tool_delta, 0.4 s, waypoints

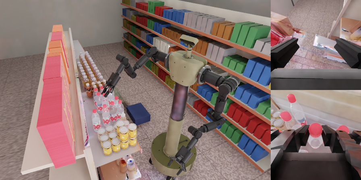R -264 854 1180, -53 71 -46, -66 -1 75, 29. L 282 1242 727, -59 68 -45, -63 -4 77, 78. Base. Camera 1096, 0 56 83, 100 0 0

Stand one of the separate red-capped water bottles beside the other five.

R507487506500500500483 L500500500500500500500 B500500500
